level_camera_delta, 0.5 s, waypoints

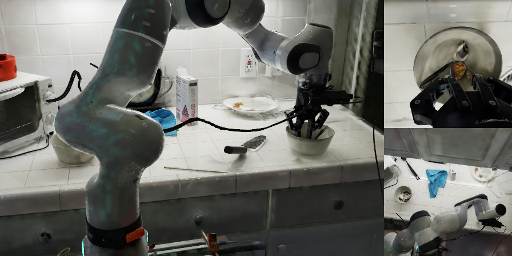R 340 534 1286, -3 100 6, -99 -2 -17, 33. Camera 572, 0 36 93, 100 1 0

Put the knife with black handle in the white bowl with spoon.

R491441496498502501517
